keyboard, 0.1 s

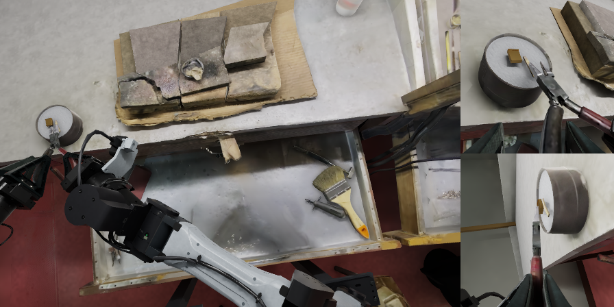R -310 502 78, -77 27 57, 17 96 -21, 9. L -386 509 73, 25 50 83, 91 -42 -1, 44. Camera 804, 0 98 18, 100 0 0

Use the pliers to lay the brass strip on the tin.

R> x9
